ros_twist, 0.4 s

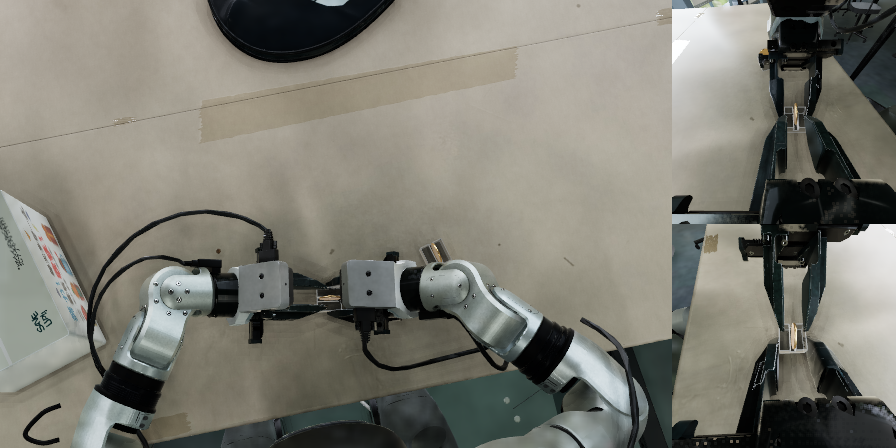R 221 -39 11, 15 79 -59, 98 -19 -1, 27. L 226 -18 27, -17 -88 -44, -98 19 1, 19. Camera 113 -14 1008, 19 -4 -98, -23 -97 0

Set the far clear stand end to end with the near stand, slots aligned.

right_twist: {linear: {x: 0.000, y: 0.000, z: 0.000}, angular: {x: 0.00, y: 0.00, z: 0.00}}
right_gripper: {position: 0.000}
left_twist: {linear: {x: 0.003, y: 0.028, z: 0.058}, angular: {x: 0.00, y: 0.00, z: 0.00}}
left_gripper: {position: 0.029}
